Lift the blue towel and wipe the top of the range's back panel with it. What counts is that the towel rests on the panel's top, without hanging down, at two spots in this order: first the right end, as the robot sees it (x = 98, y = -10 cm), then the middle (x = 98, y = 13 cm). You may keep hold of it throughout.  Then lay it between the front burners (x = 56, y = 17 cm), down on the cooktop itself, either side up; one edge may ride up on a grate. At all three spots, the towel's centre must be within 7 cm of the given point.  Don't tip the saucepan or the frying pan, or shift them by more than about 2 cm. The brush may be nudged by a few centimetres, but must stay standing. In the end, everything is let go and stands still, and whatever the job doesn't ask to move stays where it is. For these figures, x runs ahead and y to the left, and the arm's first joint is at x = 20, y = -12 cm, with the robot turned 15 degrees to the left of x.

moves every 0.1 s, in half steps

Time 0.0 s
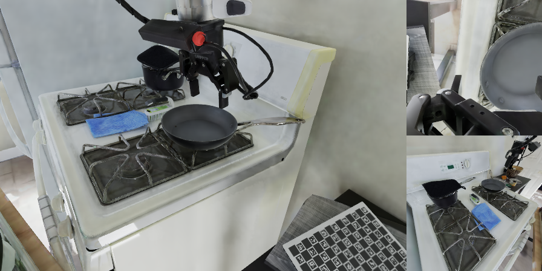C532 R504562377511599505433504574087e402454312

R489500509500496498495
R475500516498492496495
R441502541495478488483
R411502560493468483487
R378504574492458475475
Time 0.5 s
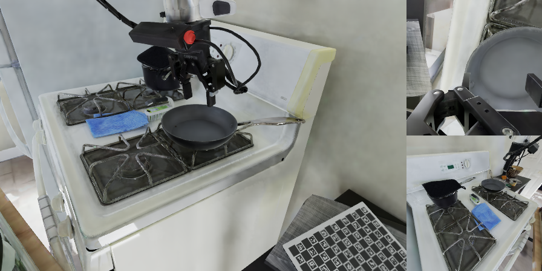C532 R496563384514599503425509565069e400454312

R356504580494454472485
R346508575494452470473
R343512569493450468484
R347516563493450468479
R349520561493450468486
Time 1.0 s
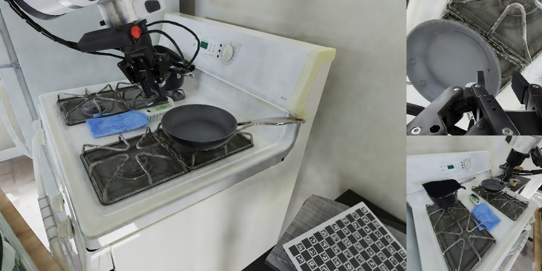C532 R468567401530595504410526536036e390454308

R350524557493450468490
R350526557493450468500
R350532553494450470500
R352534552494450470500
R354542548494450470500
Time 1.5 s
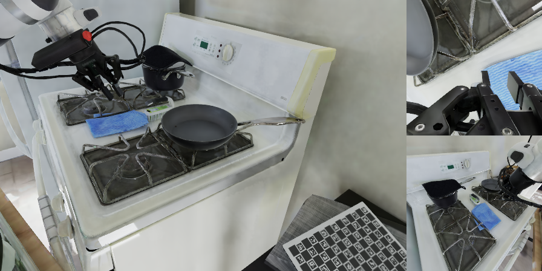C532 R438574412544589511410544502029e384455307

R353550546494452472500
R361558542492454477500
R367562537492458479500
R388556533495466482500
R406548534495472486500
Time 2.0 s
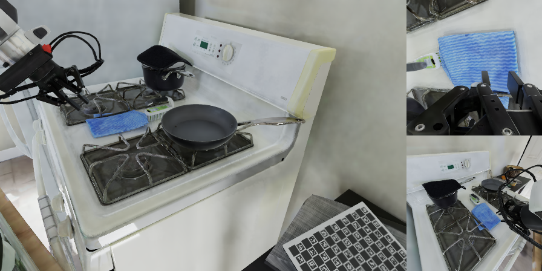C532 R412584417553582521422557474029e382455313

R438532529497482490500
R460522527498488494500
R484510523500496496500
R496504518
R503498516
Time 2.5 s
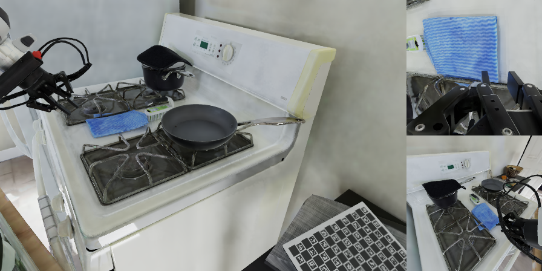C532 R404588419554581524426559467029e384455319

R505496514
R505494512
R505494512
R503496510
R502498506
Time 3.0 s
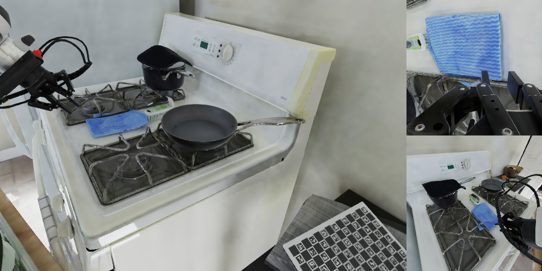C532 R405588421555580524426560468029e385455320

hold
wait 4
R503500494498498502500
R507502489498498504500
R511504485497498506500
R512506481497498508500
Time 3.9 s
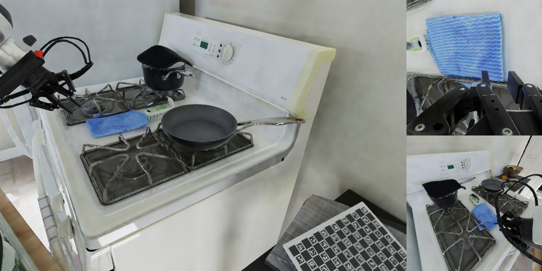C532 R406588421555581523426559469029e385455321

R512506477495496510500
R512504475495496510500
R512502475495494510500
R512500475497494510500
R512498475497494510500
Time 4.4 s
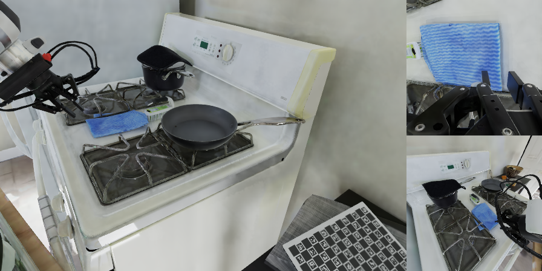C532 R408590418550584521423555467029e386455320

R510498475497494510500
R510498475497494510500
R508500477499494510500
R506502479499494508500
R506504479499494508500
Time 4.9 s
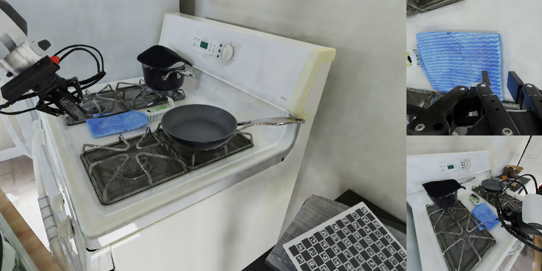C532 R411591415547586519421550465029e386455319

R506504479499494508500
R508504481499494510500
R508504481499496510500
R510504481499496510500
R508504481499496510500
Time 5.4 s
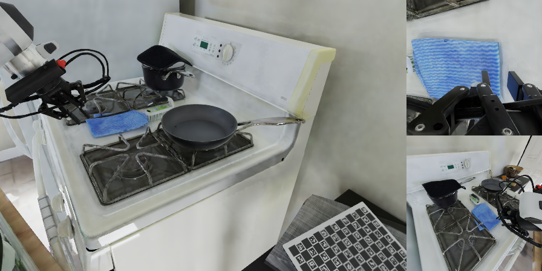C532 R413593413543588518419547464029e387455319

R509506483499494510500
R509506483499494510500
R507504485499494508500
R507508487499496508500
R505510492500496506500
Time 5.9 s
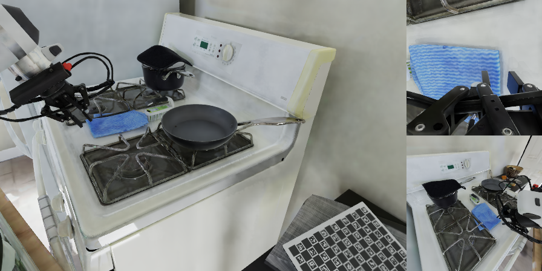C532 R415595411541590517419545463029e388455319

R506514496500496506500
R508518497500496506500
R506520500500496506500
R504522502500498506500
R500520504502498506500
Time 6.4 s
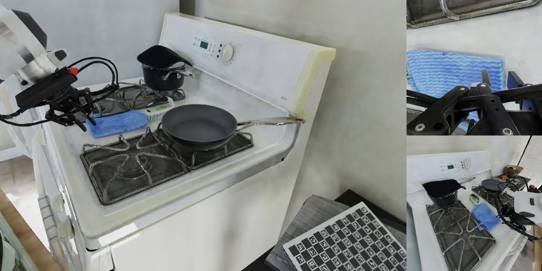C532 R418597410540590517419544461029e390455322

R501520508502498506500
R501518510502498506500
R501518510502498506500
R497514510502498506500
R493512509502500506500
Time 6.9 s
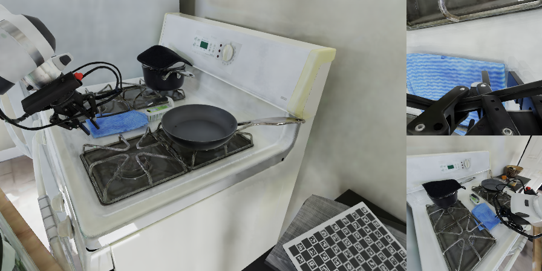C532 R420600411540590517419543461029e393455325

R491510507502500506500
R491508507502500506500
R492508505
R492508505
R492508505
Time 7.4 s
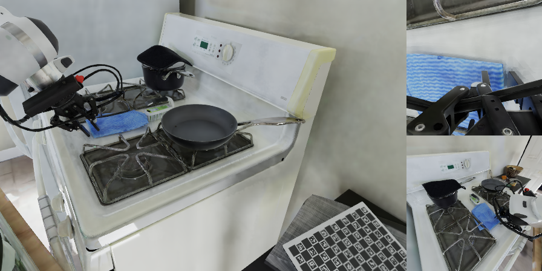C532 R420602411539590516418543461029e395455327

R492508505
R494508504
R494508504
R494508502
R500500500500500500500
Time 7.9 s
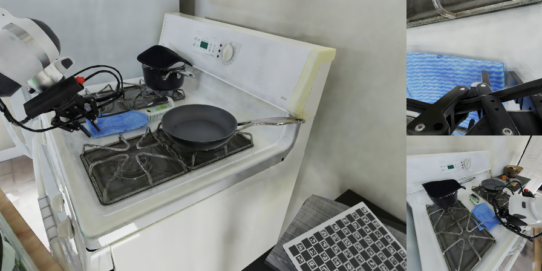C532 R420603412539590517418543461029e396455329

R500500500
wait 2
R498502502500500502500
R498504504500500506500
R504504506
R508504505
R514504503
R520504500
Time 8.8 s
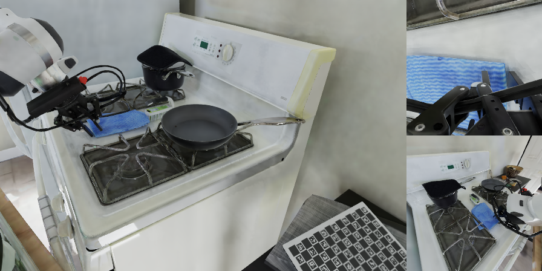C532 R422603412539590517418543463029e397456329

R522504494500496504500
R519504490500494504500
R513504491500494504500
R507504489500496504500
R501504490500496504500
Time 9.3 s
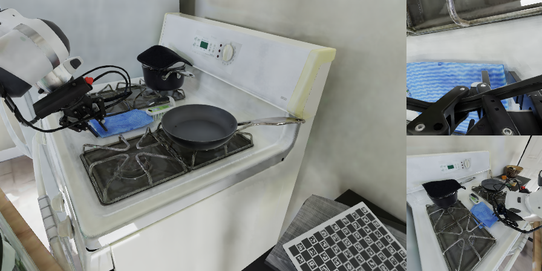C532 R425603412540590517418543463029e398456329

R499504490500496504500
R493502491500496504500
R487500489
R473498494
R460496499
R447494510502498502500
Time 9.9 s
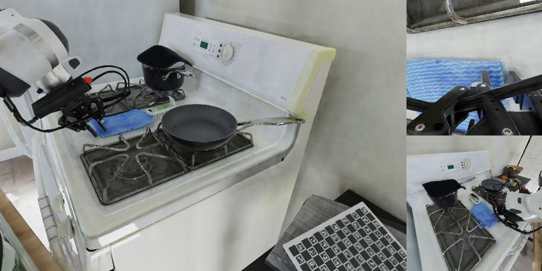C532 R423603412539590518418543462029e398456329

R441492517504498498500
R446490525505498492500
R451490532507500487500
R455492538507502485500
R459494540507502485500
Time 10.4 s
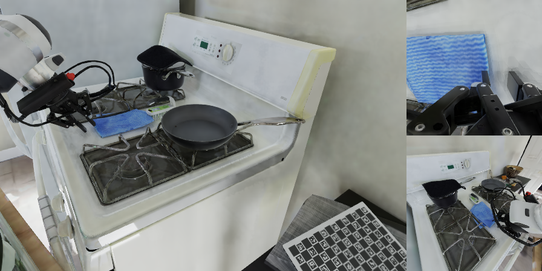C532 R414601417544587521421549463029e396456331

R469498533505500490500
R474502530505500490500
R480504526505500492500
R480504522505500492500
R480504520503500494500
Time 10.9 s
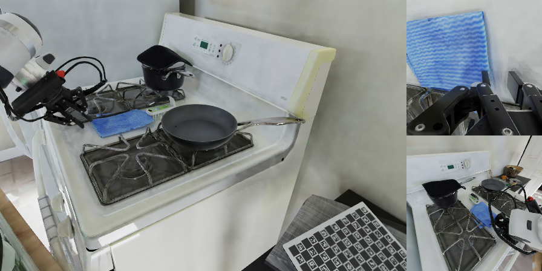C532 R411601422550584523424555465029e398457335

R483502515503500494500
R483502515503500494500
R485502515503500494500
R483502515503500494500
R487502511
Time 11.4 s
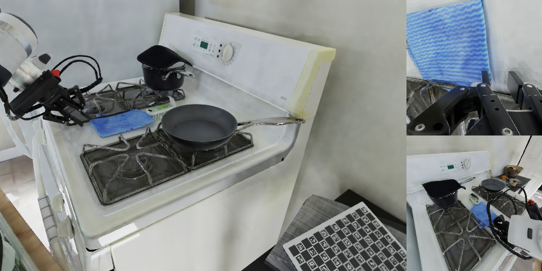C532 R408601425553581525426559467029e399458338

R491502507
R494502502
R496502498
R496502498
R496502498
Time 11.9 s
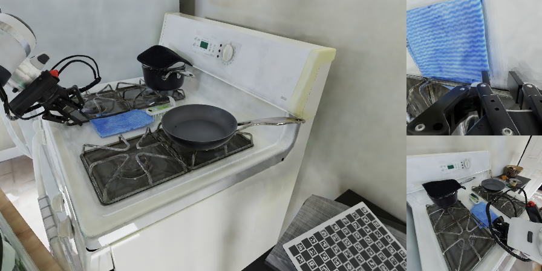C532 R407601426554581525427559467029e400458339

hold
hold
hold
hold
hold
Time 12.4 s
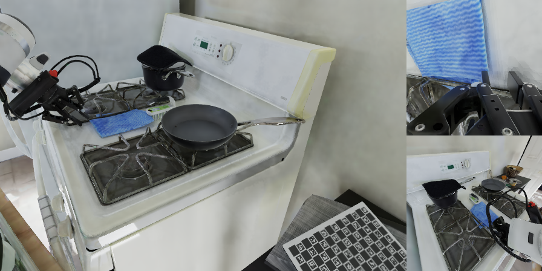C532 R407601426554580525427560467029e400458339

hold
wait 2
R506502505498496500500
R513502511498492498500
R513504511498494500500
R511506509
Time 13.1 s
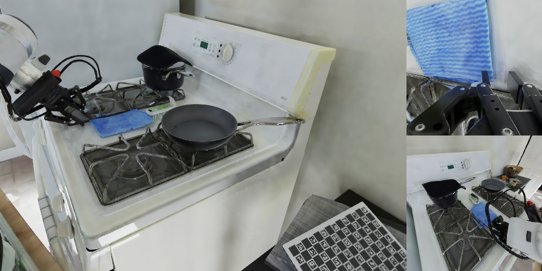C532 R409601426555580526428560466029e400459340

R505508510
R505508508
R505508508
R505508508
R505510508
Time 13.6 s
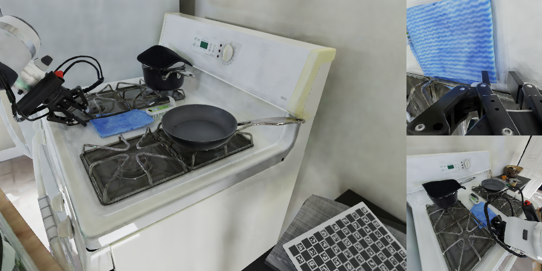C532 R410602427555580526429561465029e401459341

R506510505
R508510505
R510510505
R511510507
R513510507
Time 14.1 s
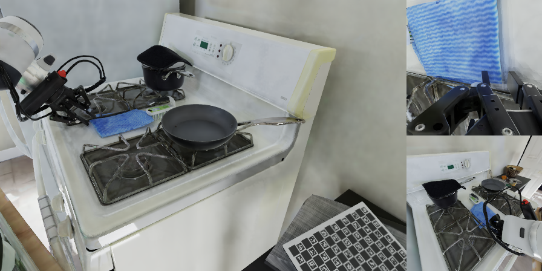C532 R412602428555579527429561465029e402459341

R513508507503500492500
R512506505508500481500
R508506503512500475500
R502506504514500473500
R502506504512500477500
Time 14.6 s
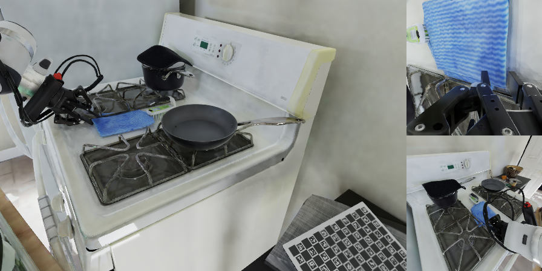C532 R414601429565569532438572469029e402461345

R504506506510502481500
R511506507507502485500
R515506509505502490500
R513500509505502488500
R513494507507502485500
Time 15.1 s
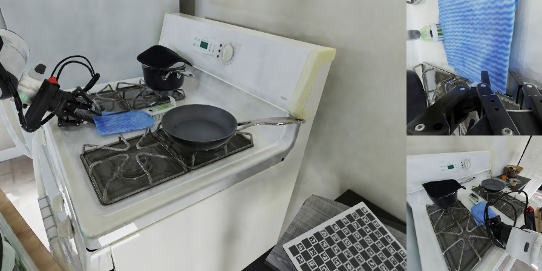C532 R417601430572560536446580473029e403463349

R508484505508502481500
R504474504510500479500
R502478504507500485500
R502486502503500492500
R502494500
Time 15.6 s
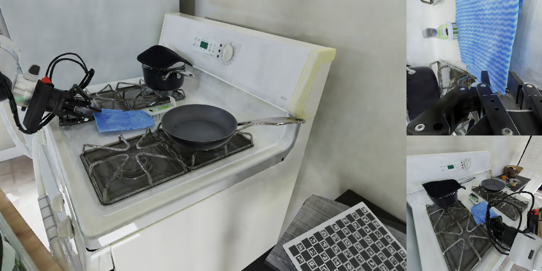C532 R417597431577551538454586477029e402464351

R504498500
R504498500
hold
hold
hold
R504492500505502492491
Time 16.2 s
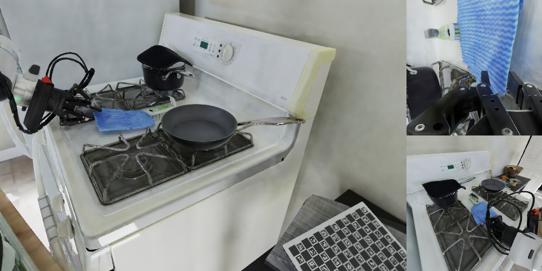C532 R418597431578550538455587478028e402464351

R506482500509502483491
R504480502510500479485
R500482504510498481491
R500488506509498485488
R502492506505500490495
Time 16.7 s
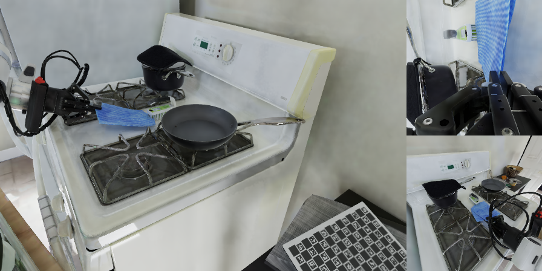C532 R419593431583538541466592483007e401465354

R502498504504500496491
R500502502502500498495
R498502500502500500495
R496498498
R483492493
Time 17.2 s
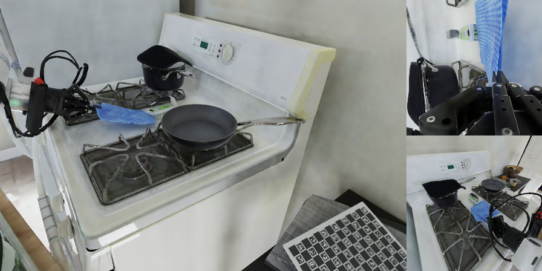C532 R419593432583537541467593484001e401466354

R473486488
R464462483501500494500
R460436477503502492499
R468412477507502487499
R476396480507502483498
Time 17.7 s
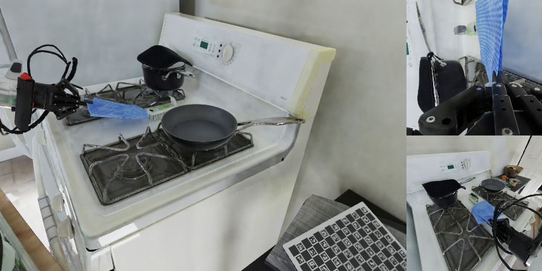C532 R413586431585533542470594487001e397464352

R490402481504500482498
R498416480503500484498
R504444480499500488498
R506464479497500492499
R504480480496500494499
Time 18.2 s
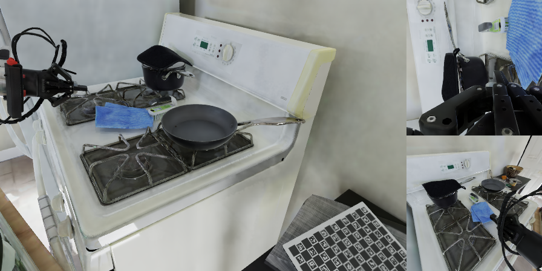C532 R412575431586525543476597491000e393461345

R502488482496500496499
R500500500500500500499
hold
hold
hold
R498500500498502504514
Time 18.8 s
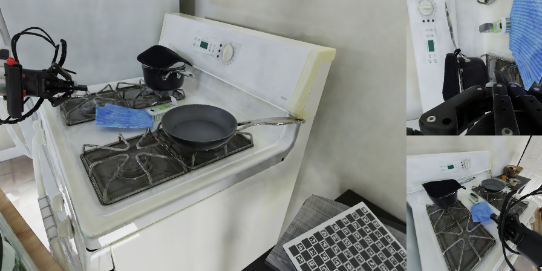C532 R412575431586525544476597491002e393460344

R494500502497506508500
R490504503492512519510
R484508505486518529500
R485514507481522538509
R487516509479524542509
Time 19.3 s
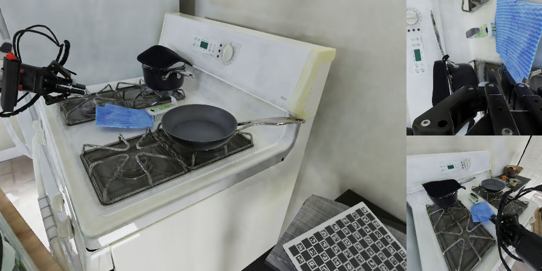C532 R410577431586536536465593490014e393460343

R491528509480520544514
R495538508480518546506
R505558508480512546505
R515574507482508544500
R519572506487504535500
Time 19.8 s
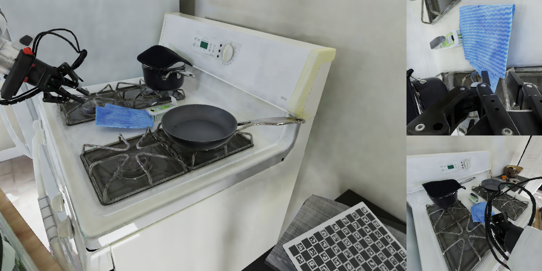C532 R410585432575563521439578485029e396459341

R518566504490502525500
R516554503493500517500
R514542505495498510500
R519534508497496506500
R523528512498496504500
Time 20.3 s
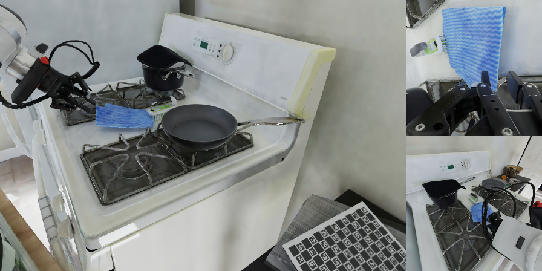C532 R413592432571569518433573484029e399460344

R525526512
R523526514
R521524514
R521520514502500502500
R517510513504500496500
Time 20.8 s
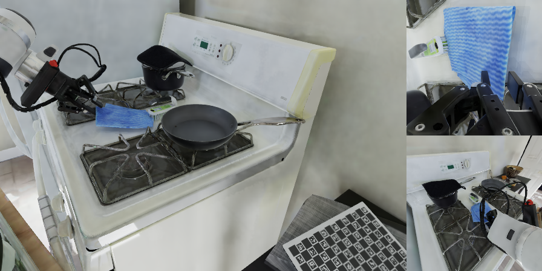C532 R418594433571568518434573482029e401461346

R513500511505500490500
R511494509505500486500
R507490507506500481500
R501494508505500488500
R497498508505500492500
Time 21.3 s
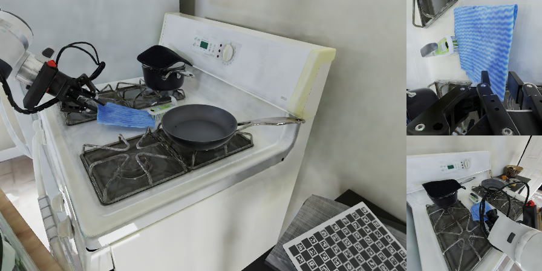C532 R419593434576562519440578484029e401462348

R499502508
R501502508
R500504506
R500504506
R498506504
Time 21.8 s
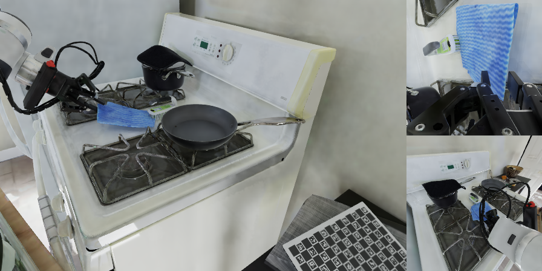C532 R419592434577561520441579485029e401462349

R498504502
hold
hold
hold
hold
hold
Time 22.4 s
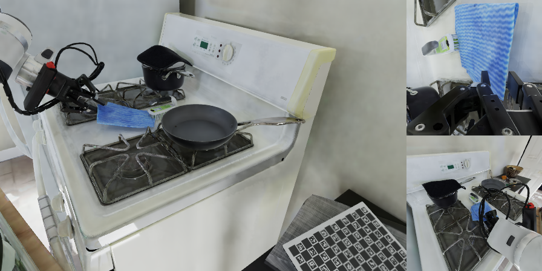C532 R419593435577561520441580485029e402463350

R504488500503500488492
R506476501506500475491
R508476503508500471484
R506482503506500473490
R506492503504500482488
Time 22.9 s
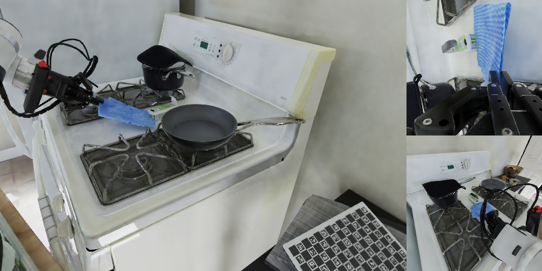C532 R420589435585548523454588488009e400464352

R508498503503500488495
R508502503501500494491
R506504501500500498495
R504502500
R502500498
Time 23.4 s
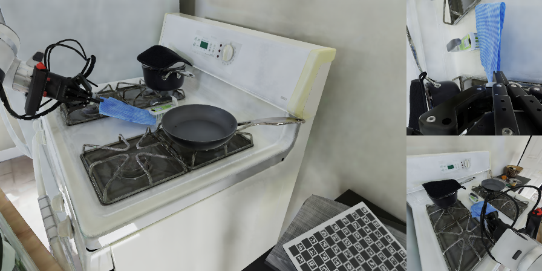C532 R421588435586544524457590489000e400465354

R485490493
R473480486500502498500
R462446481503502486499
R458414475504504476499
R466406477506502471499
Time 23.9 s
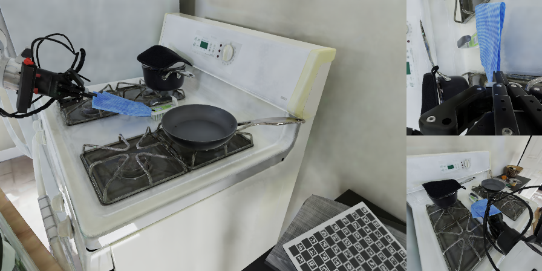C532 R417584435589539525463592490000e398465354

R478412480506502471499
R495442482504504482499
R505468484501504492499
R509488485
R509492487
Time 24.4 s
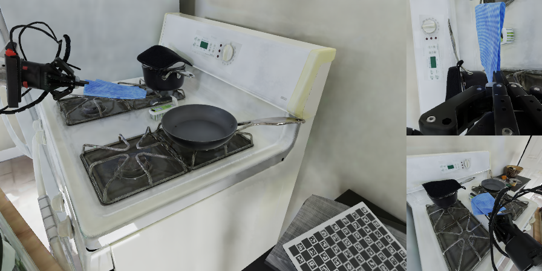C532 R413573434593526527475597494000e394464352

R509494487
R509494487
R507494487
R507496489
R505498492
R504502496
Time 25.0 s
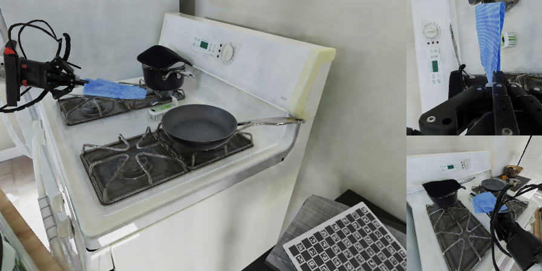C532 R414572432593526525474597495000e394463350

R502504498
R500504500
R500504502
R500504504
hold
